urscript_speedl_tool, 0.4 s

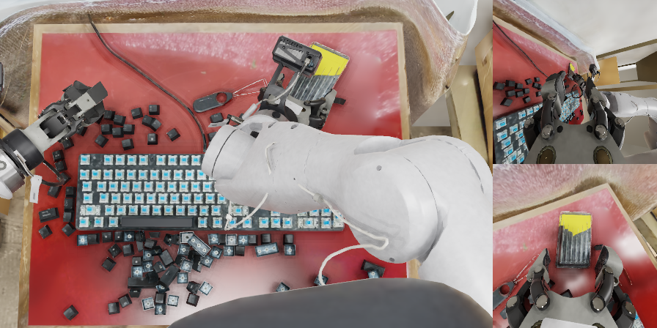R 100 970 351, 42 61 67, 88 -9 -47, 87. L -215 827 292, 68 20 70, 40 -91 -13, 35. Camera 1005, 0 97 22, 100 0 0

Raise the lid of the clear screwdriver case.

speedl(in_tool([-0.017, -0.003, 0.016, 0.00, 0.00, 0.00]), a=5) # right
rq_move(68) # right
speedl(in_tool([0.000, 0.000, 0.000, 0.00, 0.00, 0.00]), a=5) # left
rq_move(180) # left
